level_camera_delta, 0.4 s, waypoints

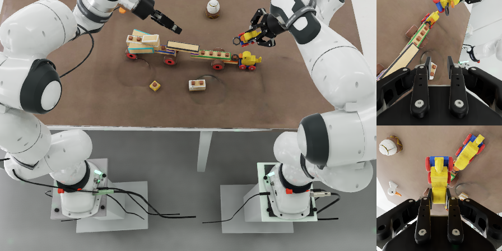R 222 972 729, -55 81 20, 31 42 -85, 27. L -42 936 727, 78 57 -23, 29 -68 -67, 30. Camera 1153, 0 93 36, 100 0 0

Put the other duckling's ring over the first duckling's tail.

R638531477457543503474 L500501500500500500499
